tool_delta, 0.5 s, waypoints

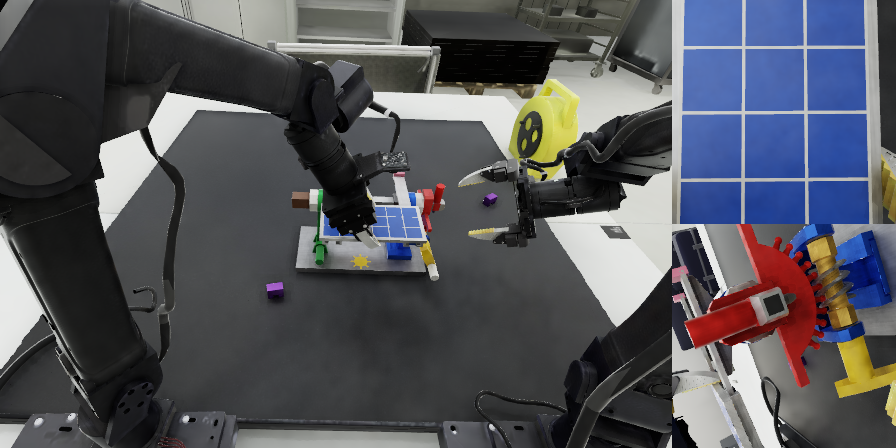R 244 368 475, -84 45 30, 35 88 -33, 88. L 68 359 422, 51 86 4, 0 4 -100, 80. Camera 522, 2 65 76, 100 -4 0

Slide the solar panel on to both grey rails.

R500500500500500500501 L500489500499500500460
